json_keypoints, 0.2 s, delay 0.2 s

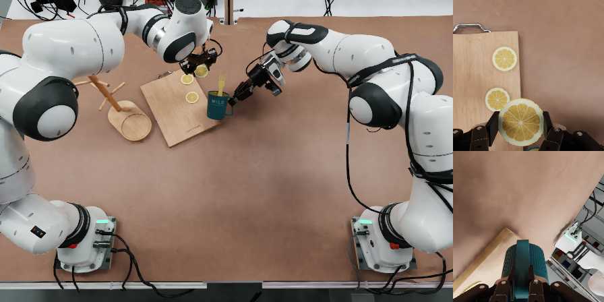R 471 1 101, -54 72 -43, -72 -14 68, 18. L 568 122 167, 15 0 -99, 41 -91 6, 57. Camera -93 14 1041, 35 1 -94, 0 -100 -1
{"right": {"points": [535.9, -85.8, 152.1, 484.5, 3.6, 87.8, 457.0, -1.6, 114.0]}, "left": {"points": [549.9, 121.3, 285.8, 584.2, 86.7, 169.6, 552.4, 156.6, 164.8]}}

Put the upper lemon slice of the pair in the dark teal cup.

{"right": {"points": [536.1, -85.7, 152.1, 478.1, 2.4, 94.0, 463.7, -0.3, 107.7]}, "left": {"points": [496.6, 79.1, 293.3, 532.4, 47.1, 179.4, 530.3, 106.7, 177.6]}}
